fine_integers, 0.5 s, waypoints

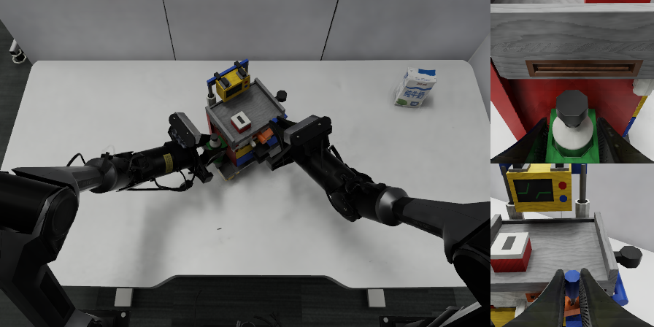R 386 -41 180, 79 57 -25, 58 -81 0, 10. L 380 88 96, 51 -71 -49, -81 -58 0, 32. Camera -14 16 840, 43 1 -90, 2 -100 0
38599,-4085,17970,-21158,-6819,-16427,981,38019,8778,9591,21145,-10911,12327,3189

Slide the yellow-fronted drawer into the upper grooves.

38457,-4161,17433,-21301,-6790,-16308,0,37952,8712,9591,21162,-10992,12395,0
